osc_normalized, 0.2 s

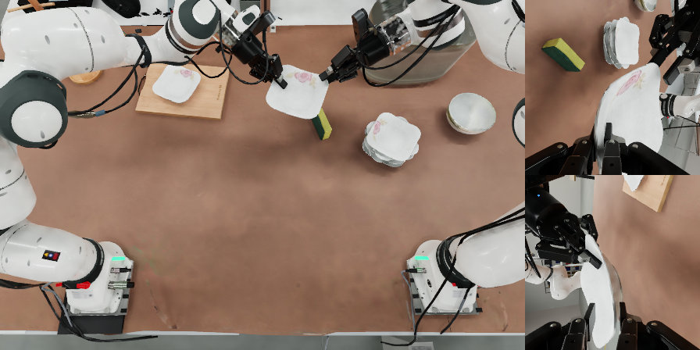R 473 -161 311, -36 85 -39, 15 -36 -92, 30. L 472 -40 289, -39 -69 -62, -33 -52 79, 10. Camera -92 7 1032, 36 1 -93, 0 -100 -1

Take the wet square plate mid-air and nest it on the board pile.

[-0.003, 0.000, -0.002, 0.000, 0.000, 0.000, 0.33, -0.002, 0.000, 0.002, 0.000, 0.000, 0.000, 1.00]
